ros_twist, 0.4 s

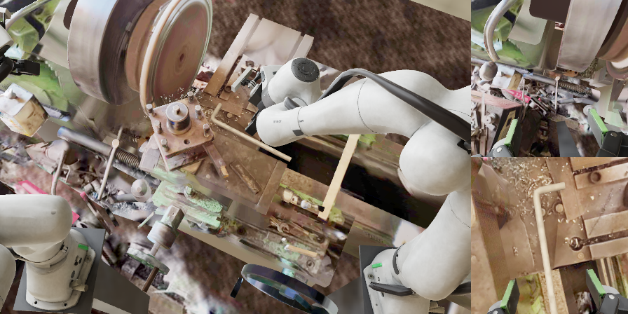R 412 -53 122, 14 27 -95, 89 -46 0, 88. L 348 528 400, 47 1 -88, 1 -100 0, 87. Camera -235 -4 1255, 42 0 -91, 6 -100 2

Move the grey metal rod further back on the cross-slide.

right_twist: {linear: {x: -0.007, y: 0.009, z: -0.009}, angular: {x: -0.01, y: 0.00, z: 0.03}}
right_gripper: {position: 0.088}
left_twist: {linear: {x: 0.000, y: 0.000, z: 0.000}, angular: {x: 0.00, y: 0.00, z: 0.00}}
left_gripper: {position: 0.087}
